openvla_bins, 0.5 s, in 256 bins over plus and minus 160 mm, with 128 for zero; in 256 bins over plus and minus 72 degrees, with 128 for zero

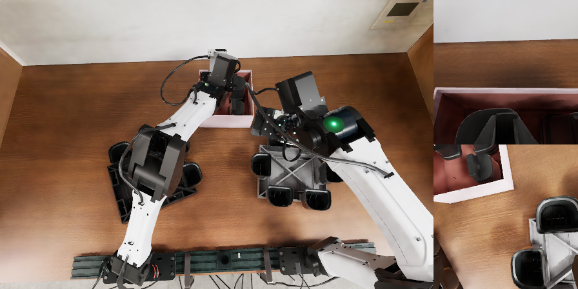R 145 -47 613, -13 -8 99, 96 23 15, 95. L 0 -242 830, -2 -50 86, 100 -1 1, 11. Camera 794, -1 -37 -93

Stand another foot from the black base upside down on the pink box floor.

128 128 128 128 128 128 255 133 130 137 130 129 128 0
